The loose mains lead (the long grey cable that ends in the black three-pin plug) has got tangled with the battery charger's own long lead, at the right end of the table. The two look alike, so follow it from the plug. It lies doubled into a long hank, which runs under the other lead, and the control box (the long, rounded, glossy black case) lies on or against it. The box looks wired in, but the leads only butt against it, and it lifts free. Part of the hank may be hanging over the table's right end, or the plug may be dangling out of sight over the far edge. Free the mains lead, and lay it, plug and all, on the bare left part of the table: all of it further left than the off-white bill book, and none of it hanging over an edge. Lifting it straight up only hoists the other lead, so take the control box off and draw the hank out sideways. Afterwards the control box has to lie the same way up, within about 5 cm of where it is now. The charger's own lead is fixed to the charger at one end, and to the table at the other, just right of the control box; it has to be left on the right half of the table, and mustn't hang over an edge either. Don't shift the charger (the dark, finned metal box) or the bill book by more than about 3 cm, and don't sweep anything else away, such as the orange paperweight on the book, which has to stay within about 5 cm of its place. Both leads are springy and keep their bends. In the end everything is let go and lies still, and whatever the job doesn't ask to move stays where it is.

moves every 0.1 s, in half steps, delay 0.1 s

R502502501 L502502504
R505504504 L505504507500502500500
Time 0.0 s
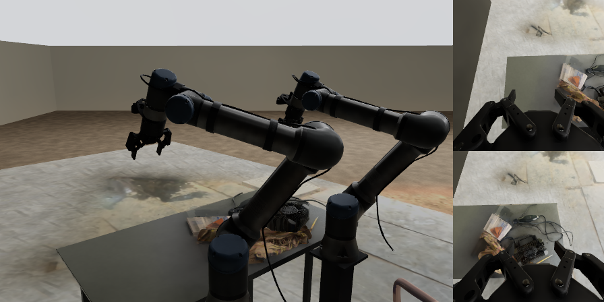C514 R566582653472589537578499562087 L432578546469587538578500562088

R516520515498500499460 L523518533497510500500
R526534525495502496460 L535532556494516501500
R541554542494502495460 L556548587492524501500
R547564550491504495462 L565556599490526500500
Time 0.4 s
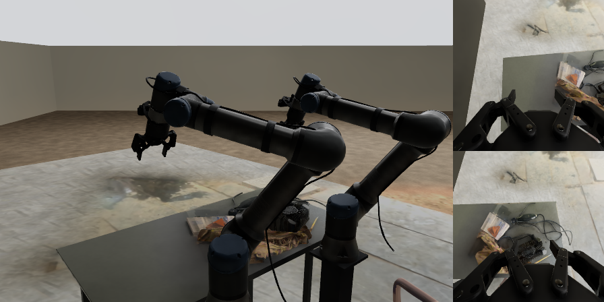C514 R569586657473590535578499562064 L437582553471588539583502556088

R554572555491504495478 L573562611490530500500
R553570552491504495487 L572564612488530499500
R555570553492502494500 L572564612490530500500
R555570553492502494500 L573564611490530500500
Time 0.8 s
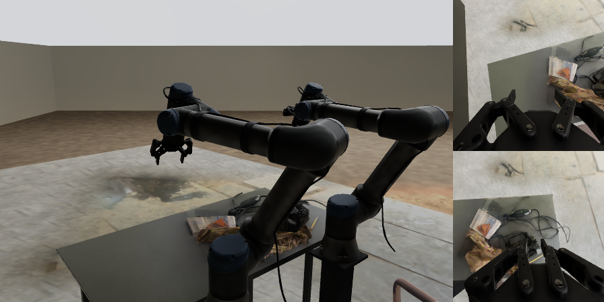C514 R579599666477592531580500560034 L450593573479590538592505540088

R554572555491504493500 L573562611490530500500
R553570552491504495500 L573562611487530500500
R553570552491504495500 L572560612489530501500
R555570553491502495500 L572560612489530501500
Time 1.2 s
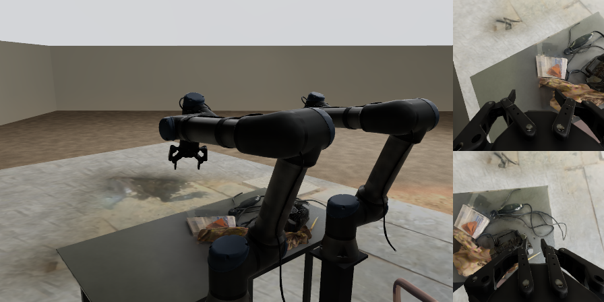C514 R589612676481595526581500558034 L463604593486593534598507521088

R554572555491502493500 L572560612490530500500
R554570555492504494500 L572560612490530500500
R554568555492504494500 L571560611490530500500
R555568553491504495500 L572560612489530501500
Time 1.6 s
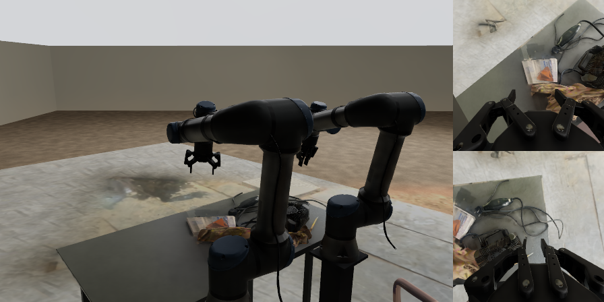C514 R599625686486597521582500557034 L477616614492595530600508501088

R554570555491502495500 L572560612489530501500
R554570555491504495500 L573562611492530501500
R554568555492504494500 L572562609490532500500
R554568555492504494500 L573562611490532500500
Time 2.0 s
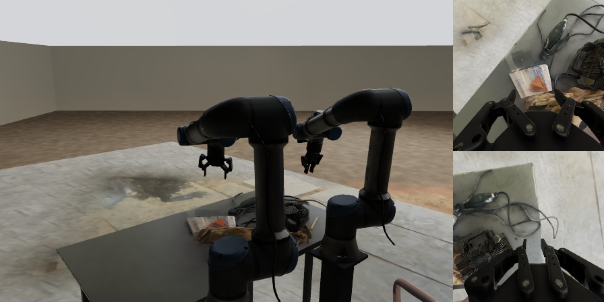C514 R609638696489598515584501555034 L490627634497597525598508481088

R554570555492502494500 L572562612489532501500
R554570555492502494500 L573562611490530500500
R555570553492502494500 L572562612489530501500
R557570554492504494500 L573562611490530500500
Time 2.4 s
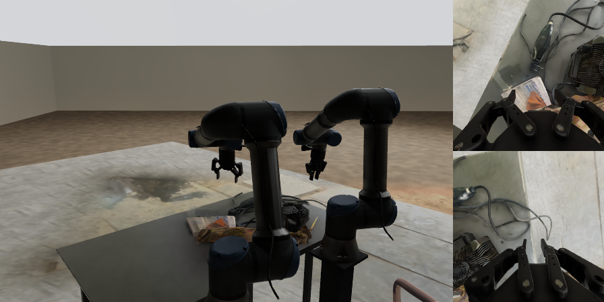C514 R619651705493599510585500553034 L503638655501598519592506462088

R557570554491504495500 L573564611489530501500
R555570556491504495500 L572564609490530500500
R554568555491502495500 L573564611490530500500
R553570552492504494500 L572562609490530500500
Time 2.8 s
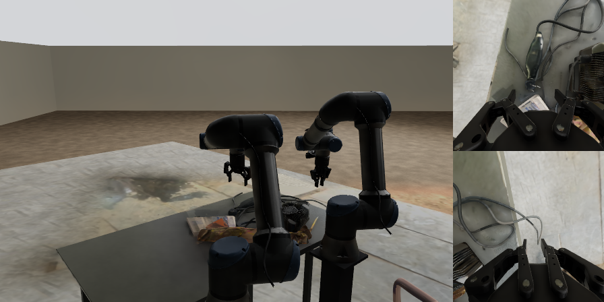C514 R629664716497600505586501551034 L516649676504599512583503444088

R547560544494502495500 L564554593490526500500
R540552539494502495500 L552548579492522501500
R524528524 L533530546494514501500
R513516513 L517518526497508500500
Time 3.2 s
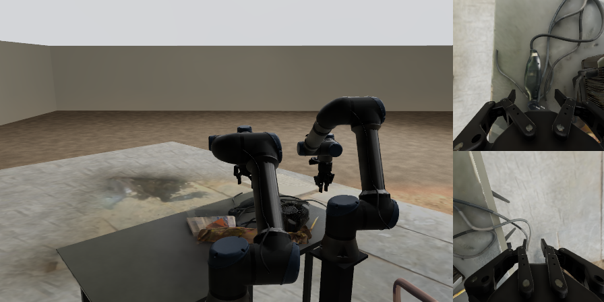C514 R637674723500600500586500550034 L527658692505600506573500432088

R503504502 L505506507
R503504502 L503504502
R502500501
hold
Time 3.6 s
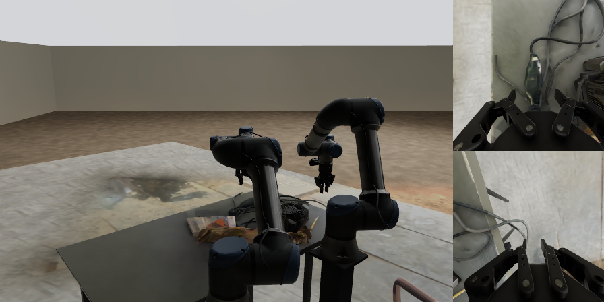C514 R638675724500600500586500550034 L528660694505600505572500430088

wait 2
R497504500 L500504500
R498508499 L500508500
R492526494 L502532501496502505489
R487542487 L503554502492504507489
R483554486 L503568505491506508490
R484556488 L502566504495506506500
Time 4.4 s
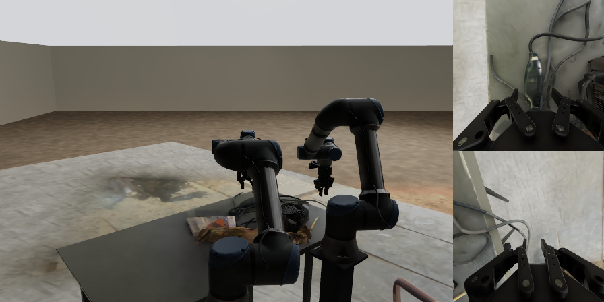C514 R636680723500600500586500550034 L529666694503600502571499429077

R491552493500502500500 L502558501496504505500
R495546496 L500548500
R498538499 L500542500
R498536499 L499538502
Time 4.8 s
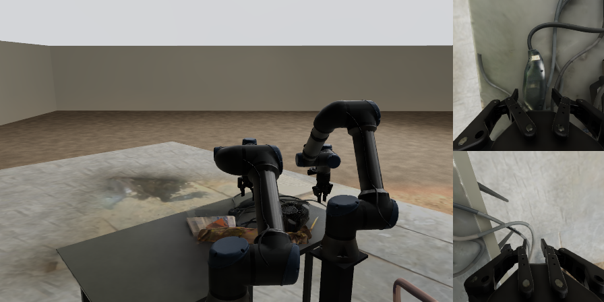C514 R635689722500600500587500549034 L529676695500600500569500428077

R498524499 L500536500
R498514499 L500532500
R500504497 L500522500
L498514499
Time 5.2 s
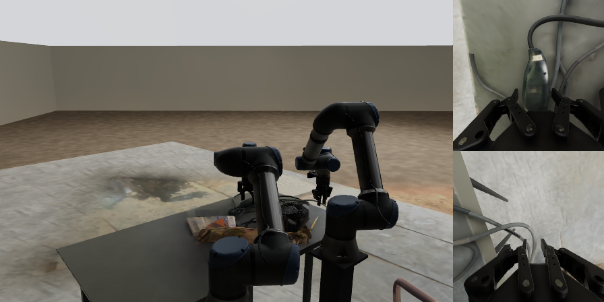C514 R635693722500600500587500549034 L529682695500600500569500428077

R500502500500500500466 L498506499500500500460
R500502500500500500466 L498504499500500500460
R500502500500500500466 L500502500500500500460
R500500500500500500481 L500498500500500500460
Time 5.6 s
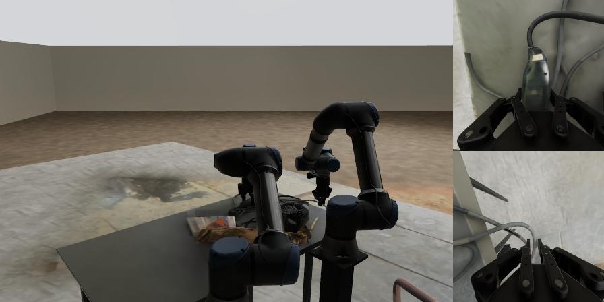C514 R635693722500600500587500549014 L529683695500600500569500428059

R500500500500500500491 L500500500500500500460
R500500500500500500491 L500500500500500500460
R500500500500500500492 L500500500500500500460
hold
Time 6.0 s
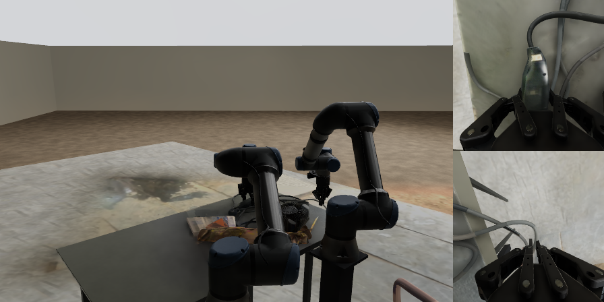C514 R635693722500600500587500549009 L529683695500600500569500428057

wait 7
L500496500
L500492500
L500470500
L499450502
L498422499
L498410493
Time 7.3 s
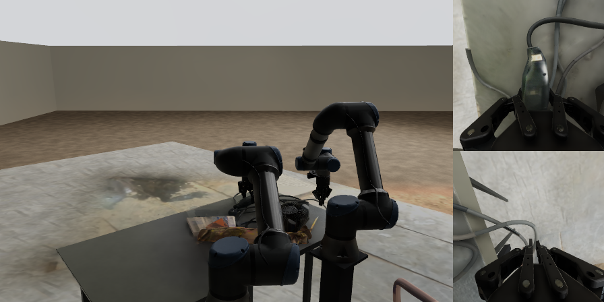C514 R635693722500600500587500549009 L529678694500600499569499428057

L499404489
L497408488
L499438492
R499500502 L498462496
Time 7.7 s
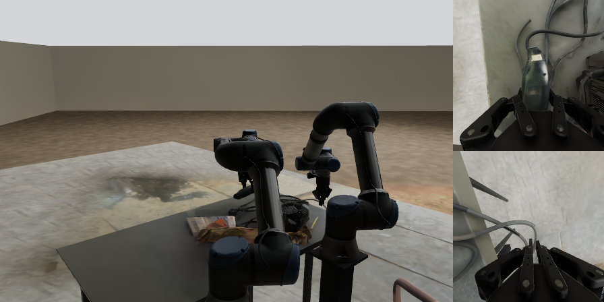C514 R635693722500600500587500549009 L529663692500600499569499428057

R495496509 L498486499
R491494518 L499490502
R483488538503496500492 L499494502
R477486553504496501492 L499496502
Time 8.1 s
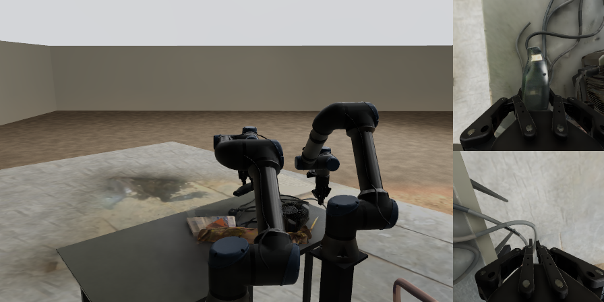C514 R634692724500600500587500550009 L529660692500600499569499428057

R469480569506494499492
R464478576504494501492
R459476582506492499492
R458478584507492501492
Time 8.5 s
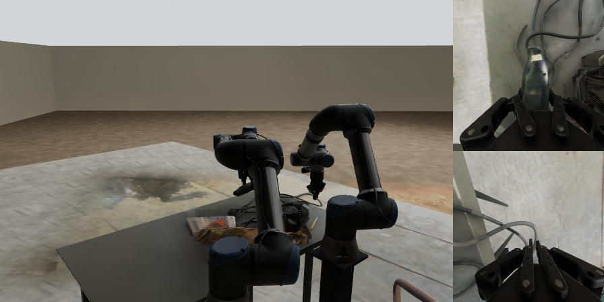C514 R628689737500600503585498553009 L529660692500600499569499428057

R452480584511492499492
R449480587513492500492
R441482591518490499492
R436482595520488500492
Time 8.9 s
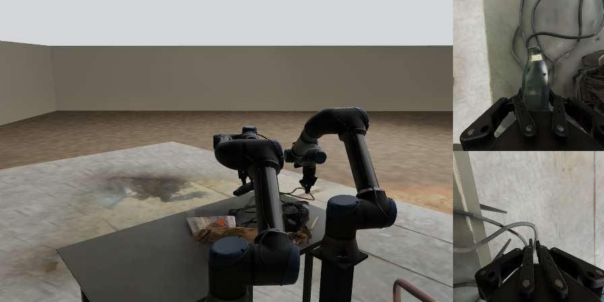C514 R619685752500599511582494557009 L529659692500600500569500428057

R432486594523488500492
R430486595524488501492
R429486594526488500492
R426484595526488500492
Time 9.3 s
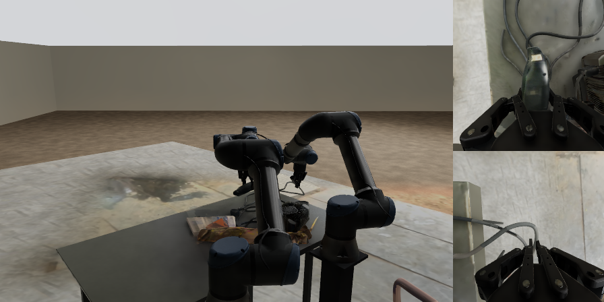C514 R607682770498597525578485561009 L529659692500600500569500428057

R424484591526488500492
R422484586526490503492
R416480579528490504492
R408476573528490504492
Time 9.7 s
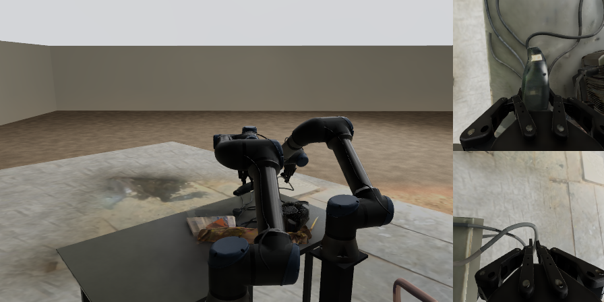C514 R593679786495591541573475563009 L529659692500600500569500428057

R403474566530490503492
R400474564532492505492
R400474559531492506492
R436482536518496504492
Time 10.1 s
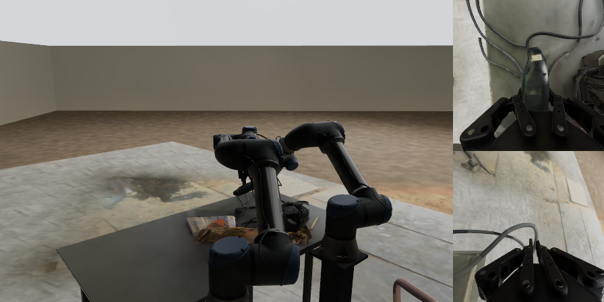C514 R575674799490581557570465562009 L529659692500600500569500428057

R475492516506498502492
hold
hold
hold
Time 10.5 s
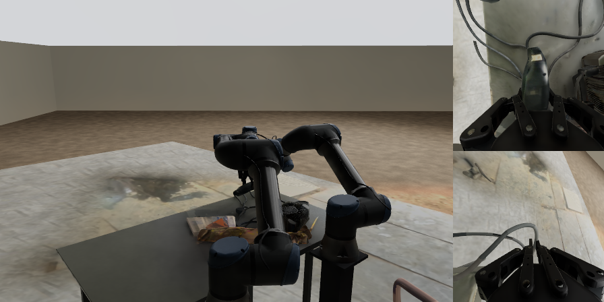C514 R569673802488578561570463561009 L529659692500600500569500428057

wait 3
R502494504504500501492
R504486508506500502492
R506472518510502503492
R509460525513504503492
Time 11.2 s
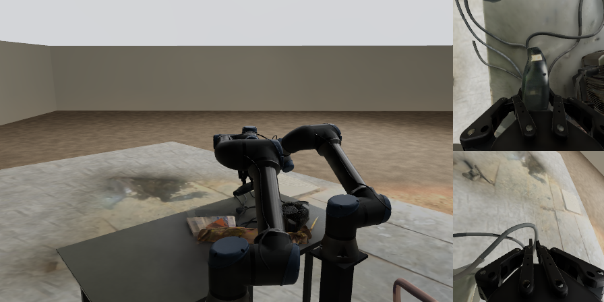C514 R570671803488576563570462560009 L529659692500600500569500428057

R512442537521504506492
R515434542525504507492
R516422545527504508492
R512416543525504507492
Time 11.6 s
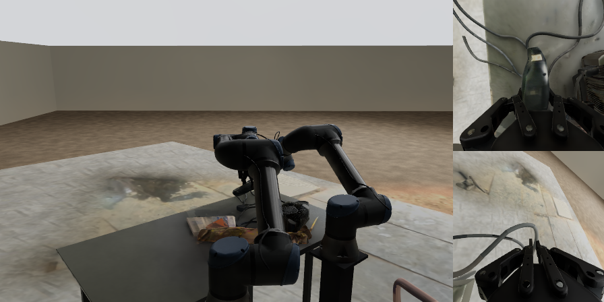C514 R572661810487567573573457553009 L529659692500600500569500428057

R509406535521504509492
R505400526520504510492
R500386513515504510492
R495372506515502510492
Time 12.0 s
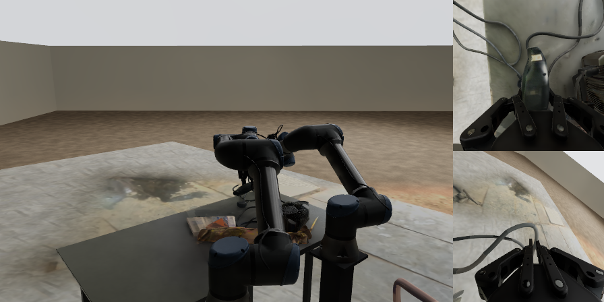C514 R574645816485556581577455545009 L529659692500600500569500428057

R491366498511502509492
R485366496511502509492
R485364493508502509492
R487366495510502510492
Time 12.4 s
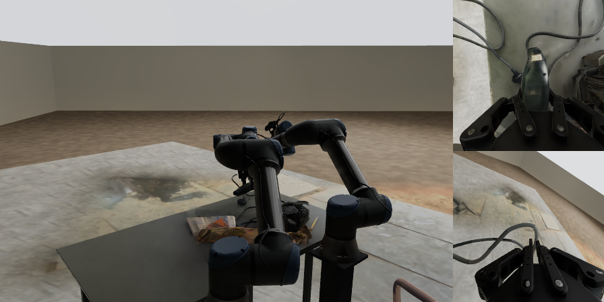C514 R572622816484550585580456541009 L529659692500600500569500428057

R487364490510502510492
R486366489510502510492
R488366483507500511492
R489368479506498512492
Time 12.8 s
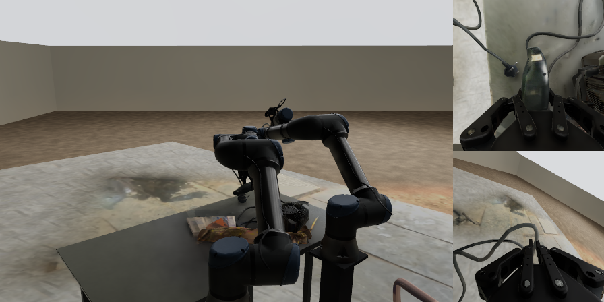C514 R570598814482544588583459537009 L529659692500600500569500428057

R487370467505496514492
R488372460505496517492
R487372452504496518492
R487372449502496517492
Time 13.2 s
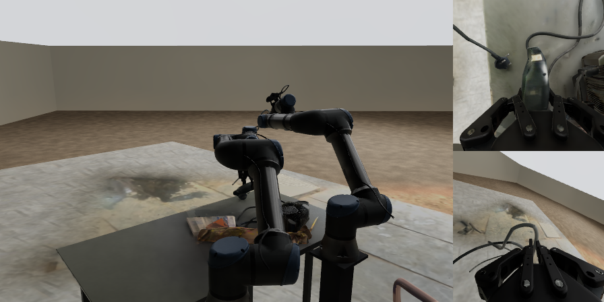C514 R568576809476540589586466538009 L529659692500600500569500428057

R486374446501494518492
R489376446501494518492
R490376444501494518492
R492374445501494518492
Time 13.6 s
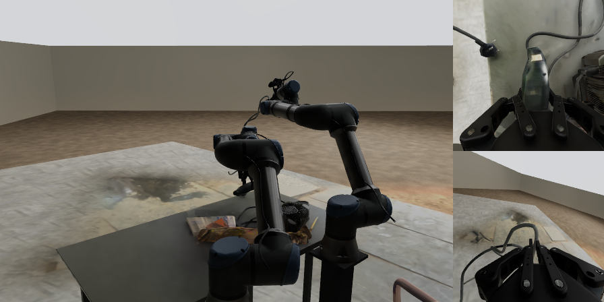C514 R566554799469536588588475541008 L529659692500600500569500428057

R489374446501494518492
R489374446502494520492
R490374444501494518492
R489376443501492518492
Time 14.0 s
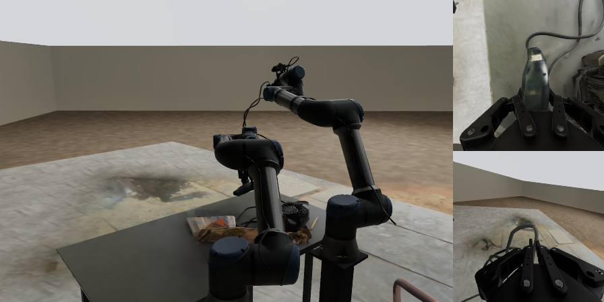C514 R564532790462532587589486544008 L529659692500600500569500428057

R490380444502494517492
R491384447502494517492
R492400455502496514492
R492412461500494513492
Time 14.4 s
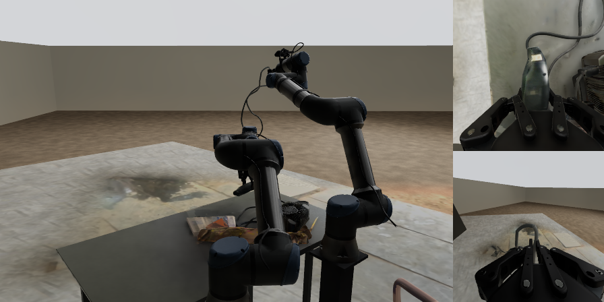C514 R562511781455528585588495548008 L529659692500600500569500428057

R495440474501496508492
R496456479502498507492
R497482490
R499488492
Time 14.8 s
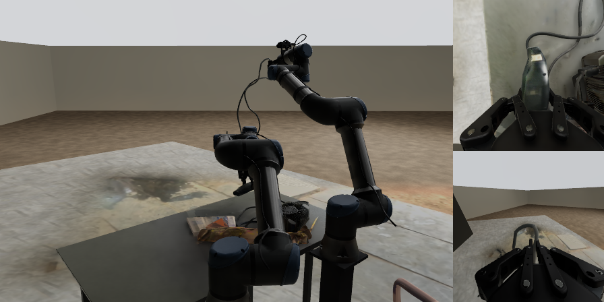C514 R561502776452525584587499549008 L529659692500600500569500428057

R501492496
R501494496
R500494497
hold
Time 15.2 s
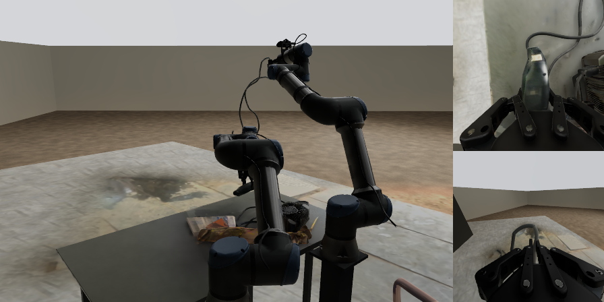C514 R561501776452524584587499549008 L529659692500600500569500428057

R500494497
R500496497
hold
hold
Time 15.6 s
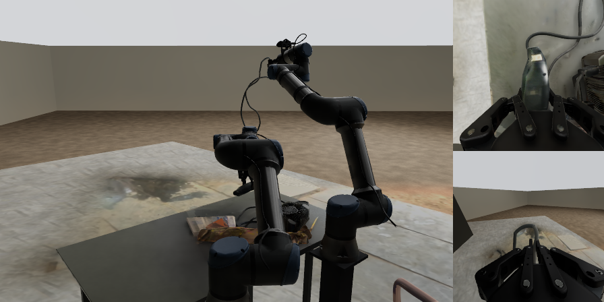C514 R561500776452524584587499549008 L529659692500600500569500428057

hold
hold
hold
hold
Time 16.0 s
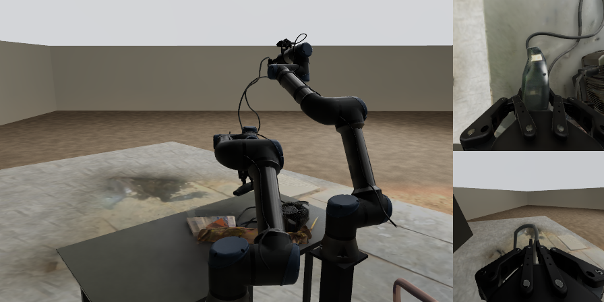C514 R561500776452524585587499549008 L529659692500600500569500428057

hold
hold
hold
hold
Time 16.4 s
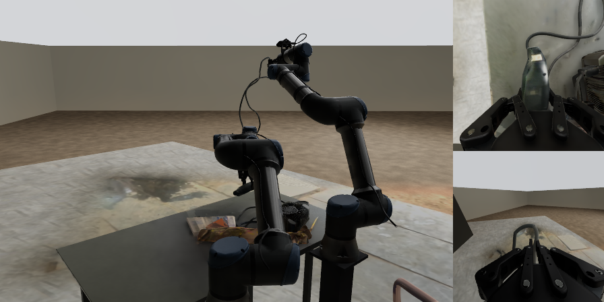C514 R561500776452524585587499549008 L529659692500600500569500428057

hold
hold
hold
hold
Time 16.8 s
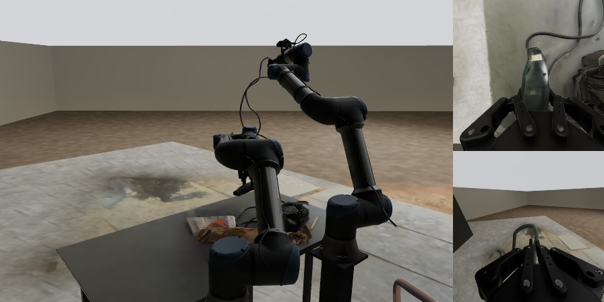C514 R561500776452524585587499549008 L529659692500600500569500428057

hold
hold
hold
hold
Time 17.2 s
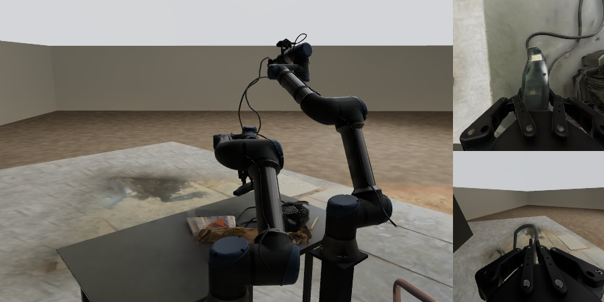C514 R561500776452524585587499549008 L529659692500600500569500428057

hold
hold
hold
hold
